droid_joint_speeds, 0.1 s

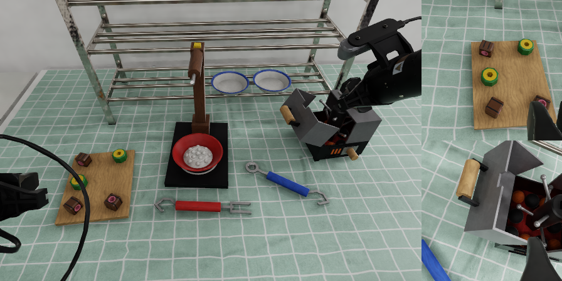R joints 10 83 -69 -6 40 -11, 389 -246 229, 65 4 -76, 32 -92 23, 30. L joints 0 37 -32 -1 35 -2, 228 292 215, 79 0 -61, 0 -100 0, 14. Camera 0 29 528, 69 -2 -72, -3 -100 -1

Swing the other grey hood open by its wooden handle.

[-0.45, 0.19, 0.00, 0.71, -0.11, -0.65, 0.69, 0.00, 0.00, 0.00, 0.00, 0.00, 0.00, 0.86]
